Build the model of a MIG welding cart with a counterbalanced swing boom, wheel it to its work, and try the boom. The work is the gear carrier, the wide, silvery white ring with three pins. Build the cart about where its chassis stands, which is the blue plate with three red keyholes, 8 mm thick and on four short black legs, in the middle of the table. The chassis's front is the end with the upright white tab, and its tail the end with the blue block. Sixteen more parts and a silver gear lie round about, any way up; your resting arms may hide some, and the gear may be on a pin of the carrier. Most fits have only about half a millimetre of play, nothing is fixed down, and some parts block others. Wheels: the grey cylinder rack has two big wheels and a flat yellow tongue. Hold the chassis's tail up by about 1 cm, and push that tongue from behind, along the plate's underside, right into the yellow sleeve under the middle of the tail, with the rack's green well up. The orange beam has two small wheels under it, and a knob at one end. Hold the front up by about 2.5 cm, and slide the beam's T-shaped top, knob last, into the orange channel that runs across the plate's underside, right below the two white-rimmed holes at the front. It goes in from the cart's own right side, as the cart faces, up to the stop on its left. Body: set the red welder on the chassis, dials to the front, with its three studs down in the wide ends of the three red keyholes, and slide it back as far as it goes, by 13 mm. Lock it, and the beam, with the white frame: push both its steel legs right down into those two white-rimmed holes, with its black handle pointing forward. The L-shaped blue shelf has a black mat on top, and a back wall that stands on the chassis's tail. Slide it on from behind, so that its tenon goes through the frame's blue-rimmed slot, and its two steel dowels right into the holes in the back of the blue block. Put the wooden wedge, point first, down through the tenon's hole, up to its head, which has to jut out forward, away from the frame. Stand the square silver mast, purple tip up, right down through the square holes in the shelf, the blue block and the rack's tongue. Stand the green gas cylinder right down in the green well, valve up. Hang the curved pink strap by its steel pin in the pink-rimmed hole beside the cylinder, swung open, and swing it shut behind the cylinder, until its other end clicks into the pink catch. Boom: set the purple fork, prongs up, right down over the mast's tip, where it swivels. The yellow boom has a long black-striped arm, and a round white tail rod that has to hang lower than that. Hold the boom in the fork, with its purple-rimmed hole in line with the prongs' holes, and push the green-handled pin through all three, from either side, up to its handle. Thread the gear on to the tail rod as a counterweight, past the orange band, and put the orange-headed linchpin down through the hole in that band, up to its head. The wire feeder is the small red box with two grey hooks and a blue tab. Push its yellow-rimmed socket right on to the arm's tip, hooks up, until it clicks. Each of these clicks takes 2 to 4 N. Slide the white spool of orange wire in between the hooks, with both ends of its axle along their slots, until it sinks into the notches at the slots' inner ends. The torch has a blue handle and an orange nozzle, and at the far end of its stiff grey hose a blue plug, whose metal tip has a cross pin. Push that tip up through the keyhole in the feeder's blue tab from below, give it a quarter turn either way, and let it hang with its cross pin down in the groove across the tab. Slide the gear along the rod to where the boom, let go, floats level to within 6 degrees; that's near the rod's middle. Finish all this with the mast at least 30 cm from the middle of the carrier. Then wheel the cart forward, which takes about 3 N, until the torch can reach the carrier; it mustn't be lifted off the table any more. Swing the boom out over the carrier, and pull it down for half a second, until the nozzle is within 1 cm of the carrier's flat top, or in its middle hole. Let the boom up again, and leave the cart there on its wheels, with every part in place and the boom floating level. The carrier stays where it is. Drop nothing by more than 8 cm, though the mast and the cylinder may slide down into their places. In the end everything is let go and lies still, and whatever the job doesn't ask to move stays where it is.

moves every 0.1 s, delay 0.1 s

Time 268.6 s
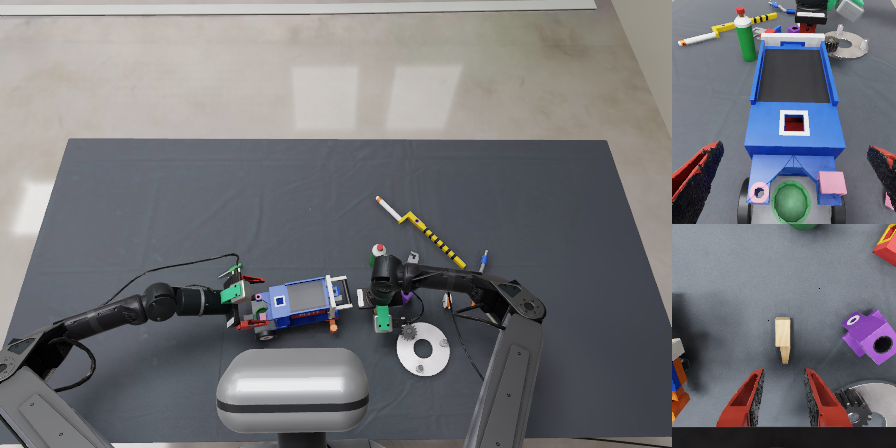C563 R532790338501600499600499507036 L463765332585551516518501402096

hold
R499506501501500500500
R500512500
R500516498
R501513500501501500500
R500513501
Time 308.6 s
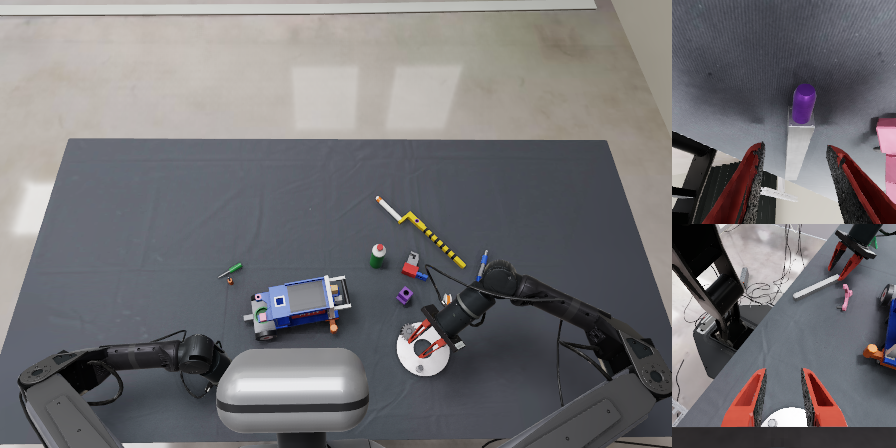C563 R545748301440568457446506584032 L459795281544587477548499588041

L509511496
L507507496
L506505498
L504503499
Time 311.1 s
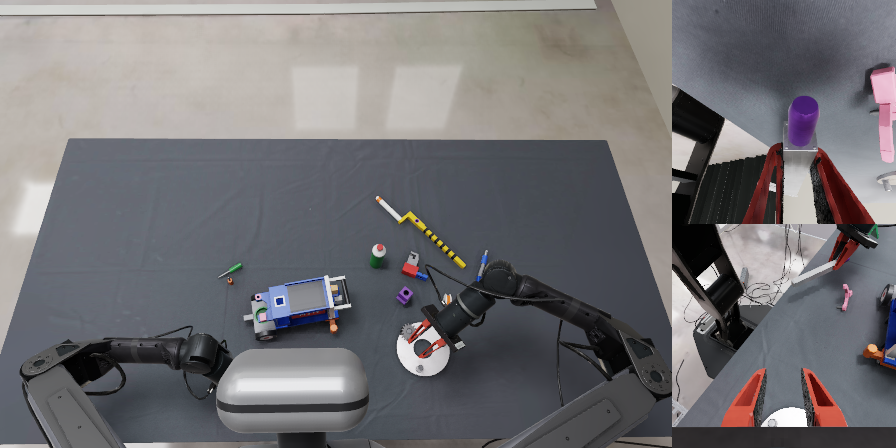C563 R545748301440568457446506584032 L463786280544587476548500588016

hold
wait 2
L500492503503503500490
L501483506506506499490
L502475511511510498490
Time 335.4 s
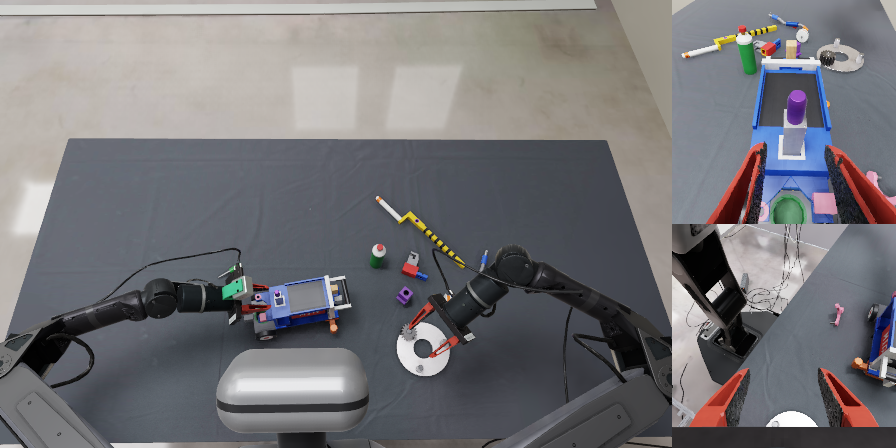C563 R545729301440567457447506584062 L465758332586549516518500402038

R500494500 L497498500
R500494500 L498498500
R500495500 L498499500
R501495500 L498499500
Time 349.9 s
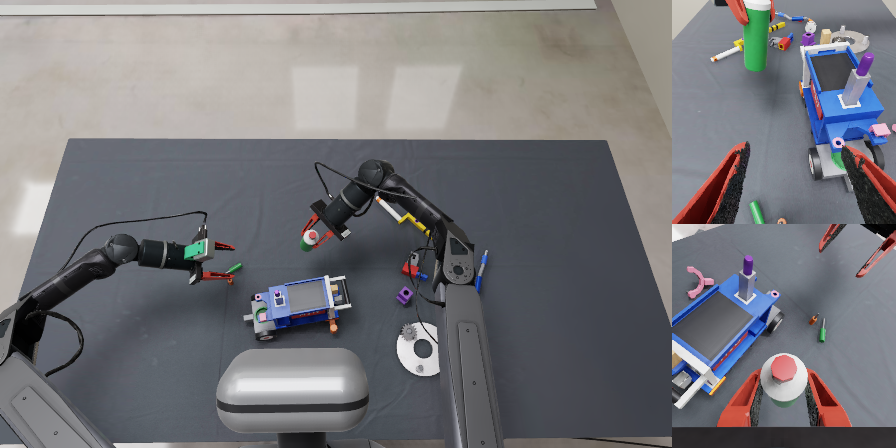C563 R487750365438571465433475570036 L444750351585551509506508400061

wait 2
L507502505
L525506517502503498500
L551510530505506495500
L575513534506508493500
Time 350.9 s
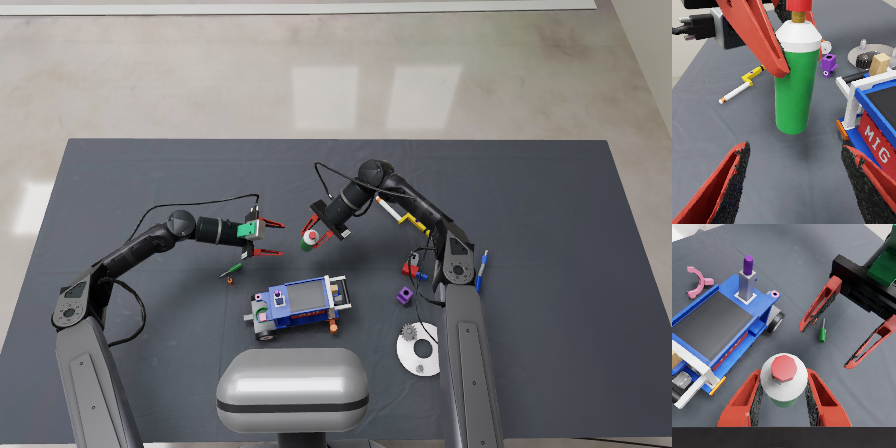C563 R487750365438571465433475570036 L475755368591542505496520402061

L510503499
L499503501
L498503501
L498503500
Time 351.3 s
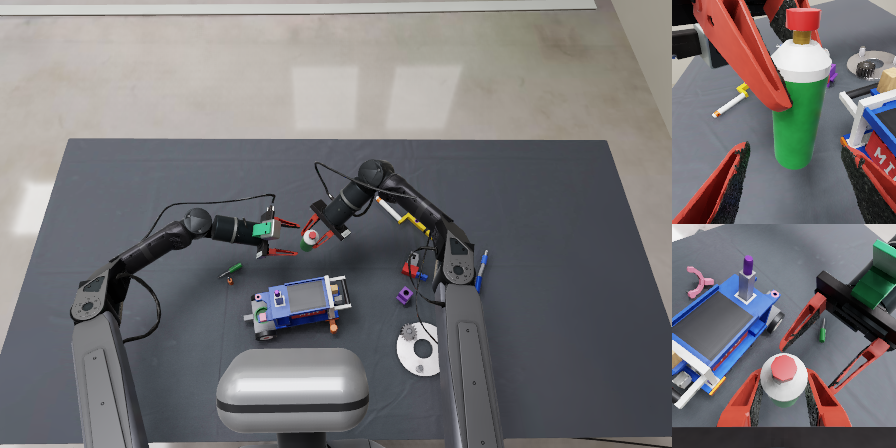C563 R487750365438571465433475570036 L481755368591541503494520402061

L498502500
L499502500
L498501501
hold
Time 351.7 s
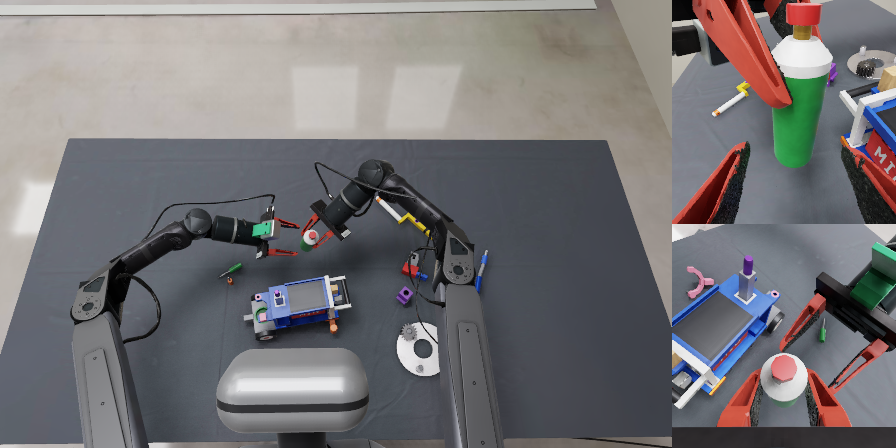C563 R487750365438571465433475570036 L481756368591541503494520402061

hold
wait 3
L504502500
L508504500
L510505499
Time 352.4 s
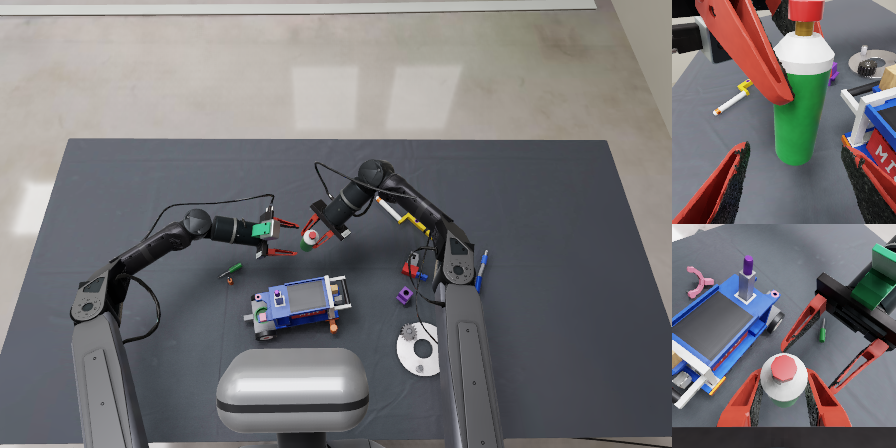C563 R487750365438571465433475570036 L481756368591541504495520402061

L510505499
L511504498
L509503499
L509503499
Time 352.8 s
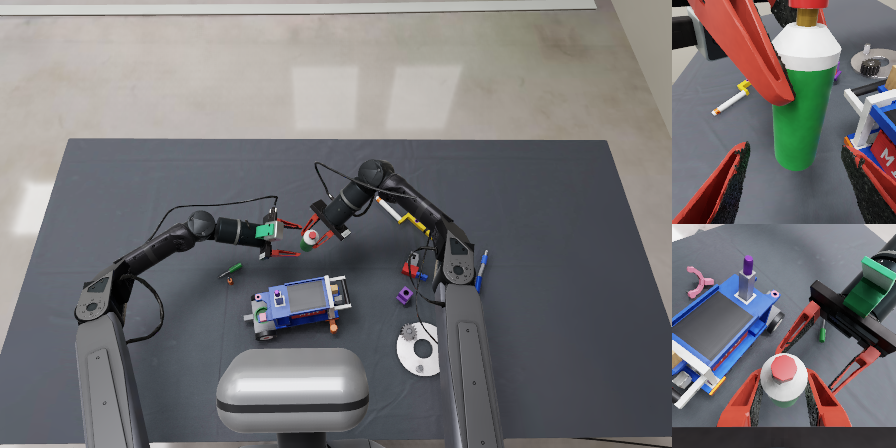C563 R487750365438571465433475570036 L483758368591541504495520402061

L509502500
L509502499
L508502499
L507502499
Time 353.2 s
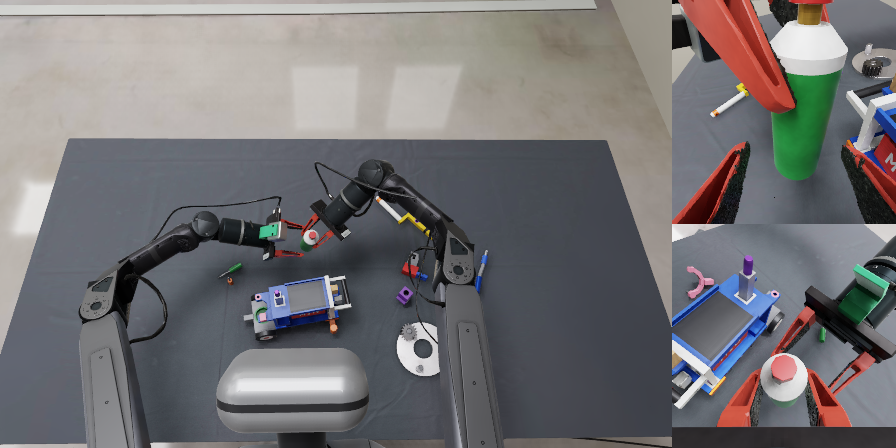C563 R487750365438571465433475570036 L485759368591541504495520402061

L507502500
L507502500
L507502499
L507501499
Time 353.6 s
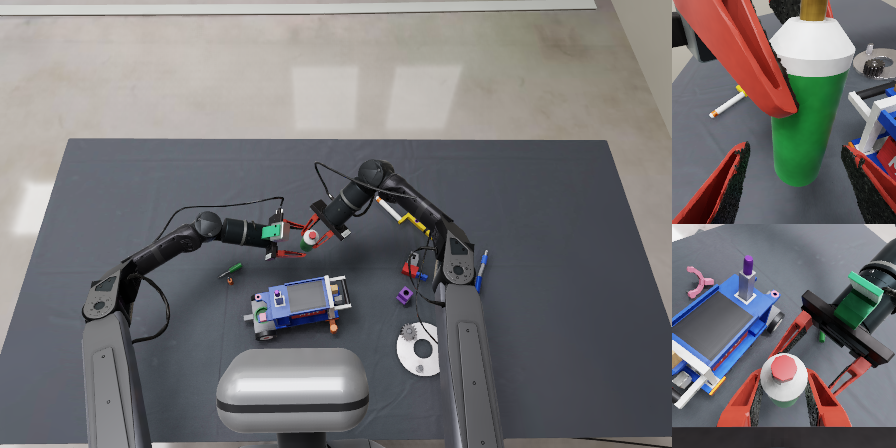C563 R487750365438571465433475570036 L486759368591541504495520402061

L506501499
L506501499
L505501499
L506501499
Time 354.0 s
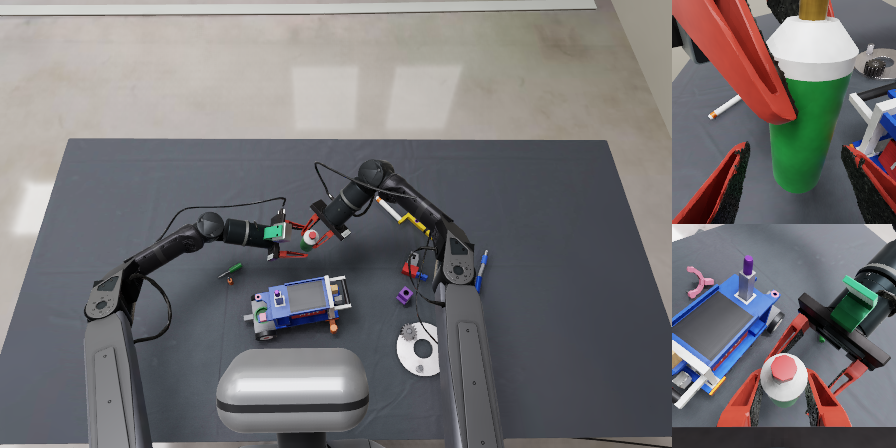C563 R487750365438571465433475570036 L487760368591541504495521402061

L505501500
L506501500
L506501499
L506501499
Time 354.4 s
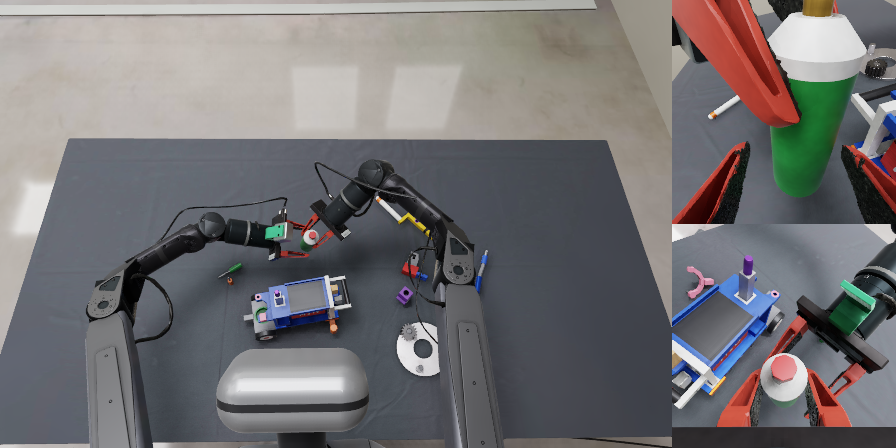C563 R487750365438571465433475570036 L488760368591541504495520402061

L506501499
L505501499
L505500499
L504500499
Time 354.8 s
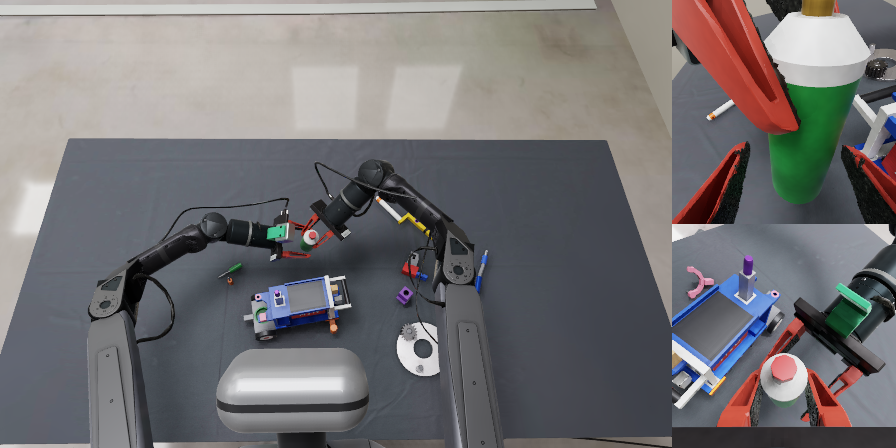C563 R487750365438571465433475570036 L489760368591541504495520402061

L503500499499500500460
L503500499499500500460
L503500499500501500460
L503499500500500499465
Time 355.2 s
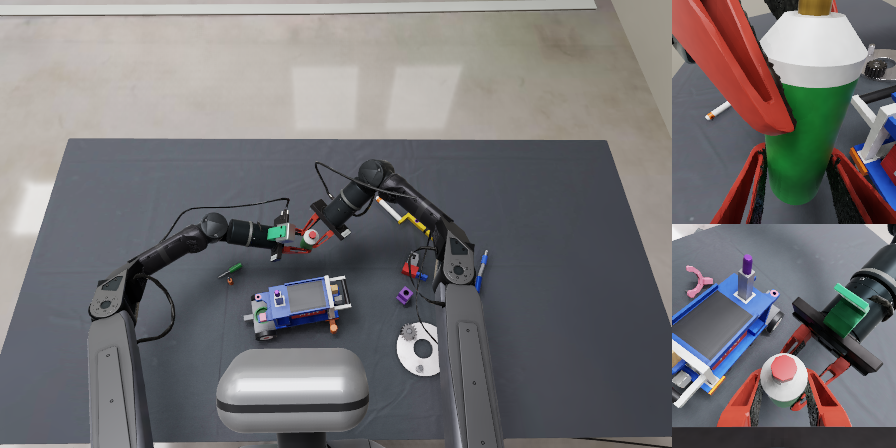C563 R487750366438571466433475570036 L489761368591541504495520402036

L502499500499500500465
L501500500500500500465
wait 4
R500500500500500500524
R500500500500500500524
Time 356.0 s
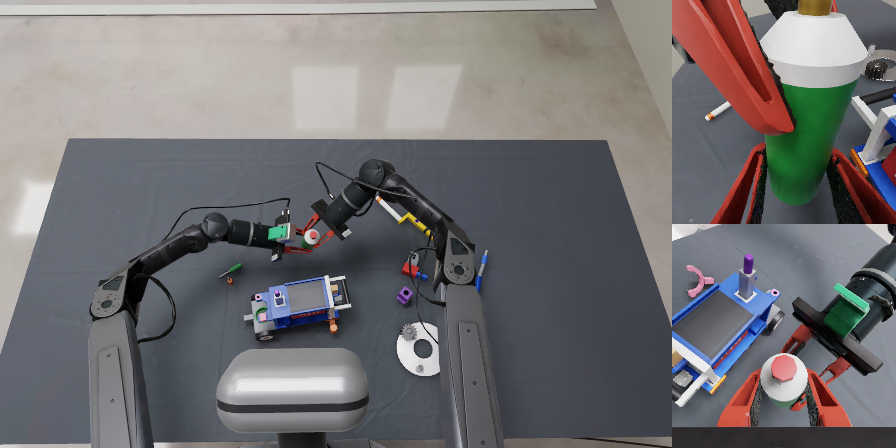C563 R487750366438571466433475570037 L490761368591541504495520402036

R500501500500500499521
R500501501500500499505
hold
hold
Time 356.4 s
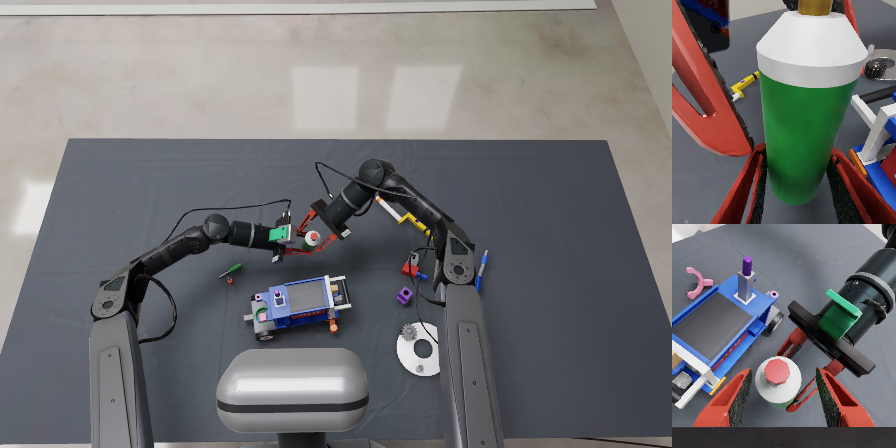C563 R487750366438570466433476570058 L490762368591541503495519402036

hold
R505497502
R509492504
R513486508
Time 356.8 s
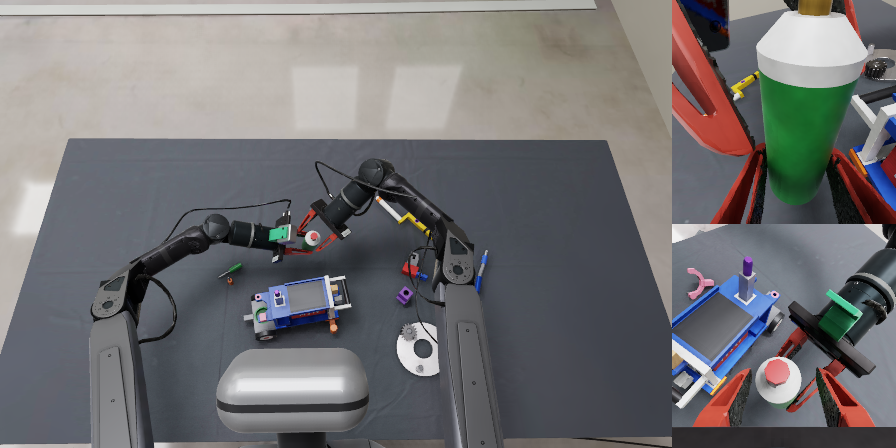C563 R487749366438571465433476570058 L490762368591541503495519402036

R516482510
R514484509
R511487508
R506493504
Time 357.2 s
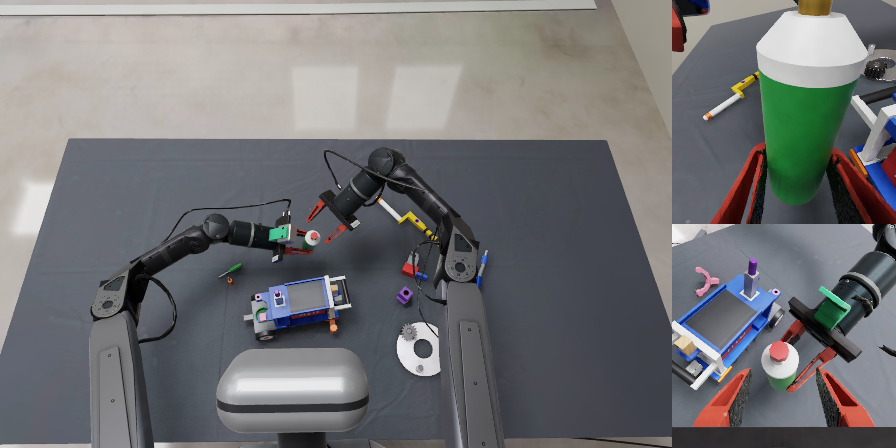C563 R493743369439571466433476570058 L490761368591541504495519402036

R501497501
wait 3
L496500498
L483500494498499498490
L465500487497497497490
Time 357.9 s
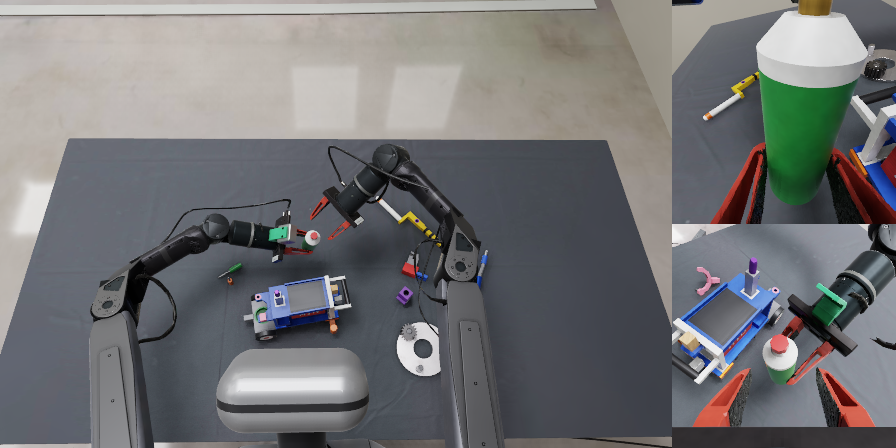C563 R494742370438571466433476570058 L490761367592540503495519402036

L445502480495495497490
L430502473494493496490
L423499465494491495490
L421497457494490496490
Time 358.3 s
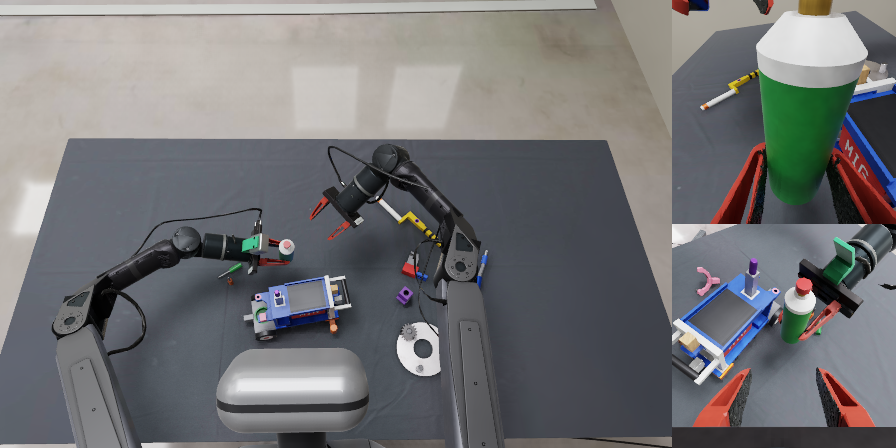C563 R494742370438571466433476570058 L473759358594534505500513401036

L424494452493490496490
L431490450493490496490
L441489451494491497490
L453489455495492498490
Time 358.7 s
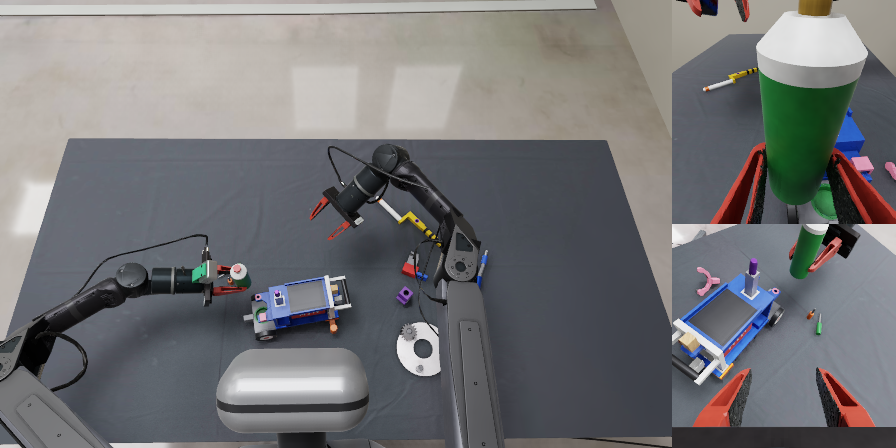C563 R494742370438571466433476570058 L450754339595528512511505401036

L465491464496493499490
L478495477497496499490
L489499489
L496502496
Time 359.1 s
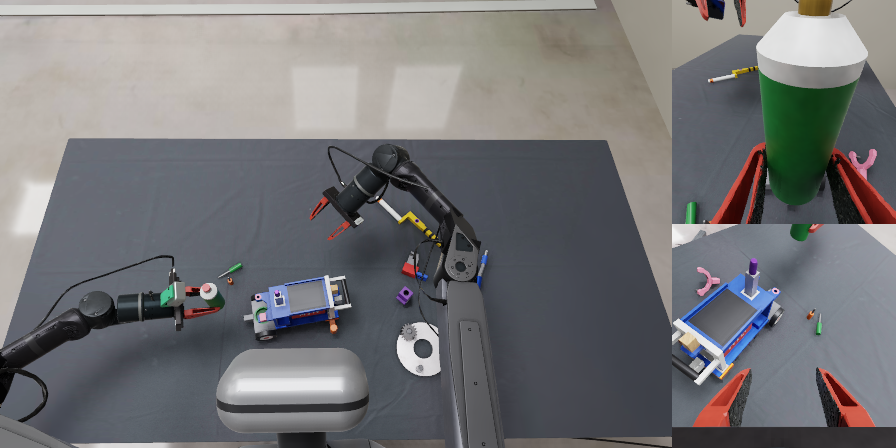C563 R494742370438571466433476570058 L438750328595526518519500402036

L500502497
L501502498
L501502498
L501502498
L500501498
hold
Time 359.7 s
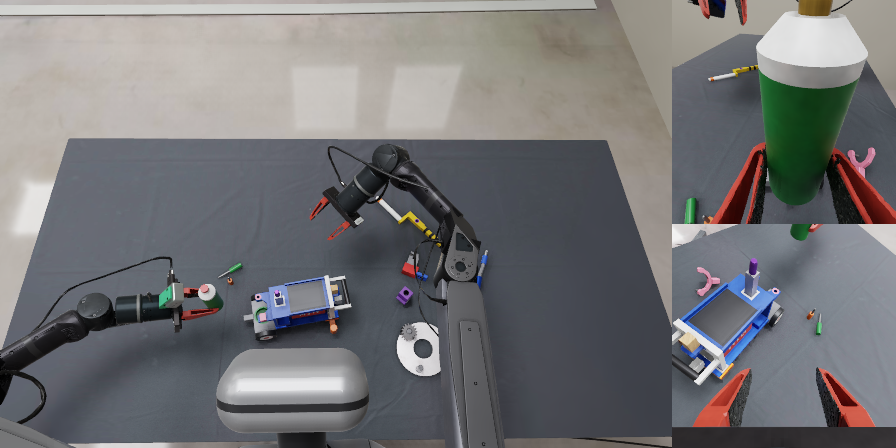C563 R494742370438571466433476570058 L438750327595526518519500402036

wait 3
L503509502
L511530507
L522556510
L532575506
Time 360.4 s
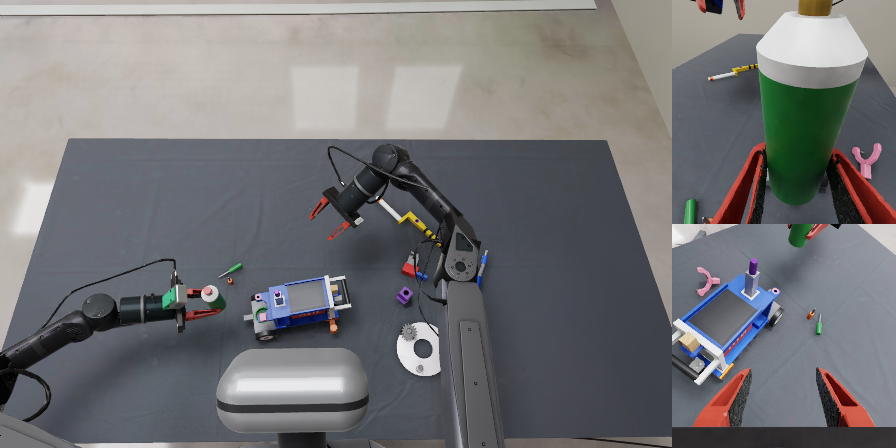C563 R494742370438571466433476570058 L439756329595526519519502402036

L536575497497501499490
L530555493497501499490
L518526493497501499490
L508506497
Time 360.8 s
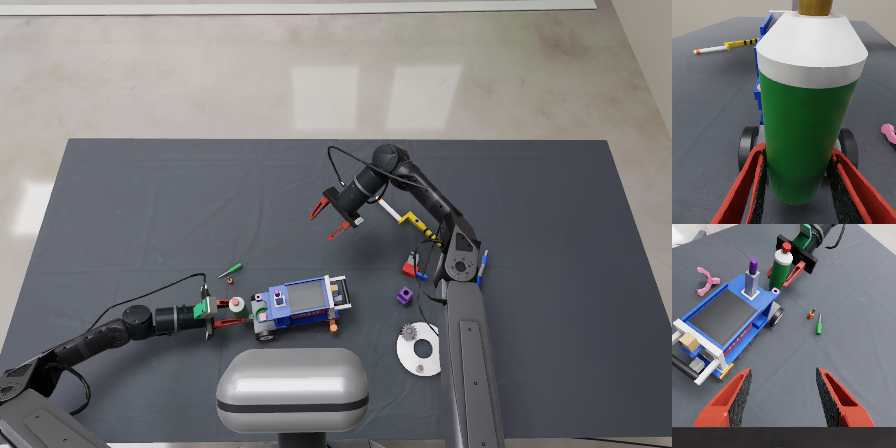C563 R494742370438571466433476570058 L449780329595527519519501402036

hold
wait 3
L504502502
L507503502
L508503502
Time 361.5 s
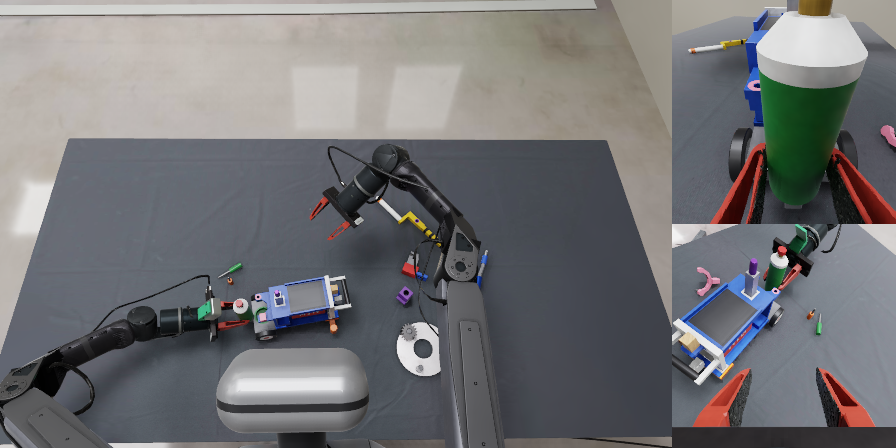C563 R494742370438571466433476570058 L450781329595527518519500402036

L510502501
L510502501
L509502501
L508503501
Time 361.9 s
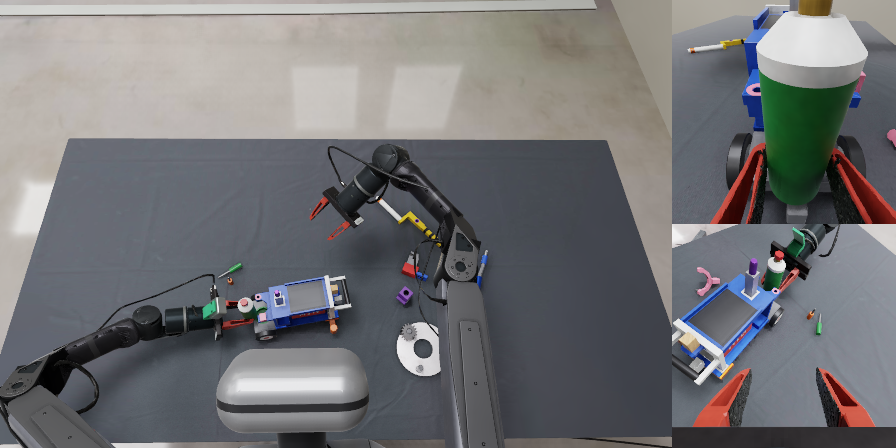C563 R494742370438571466433476570058 L453782330594527519519500402036

L507502501
L507502500
L507502500
L506502500
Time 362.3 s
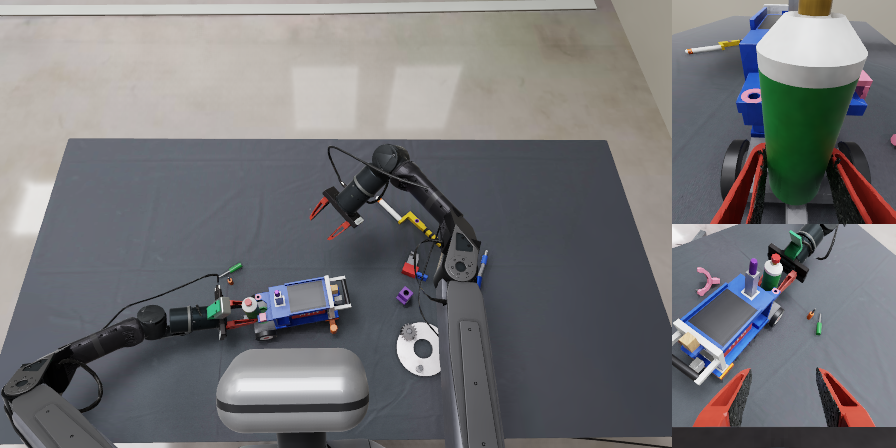C563 R494742370438571466433476570058 L455783330595527518519500402036

L506502501
L505502501
L505502500
L504502500
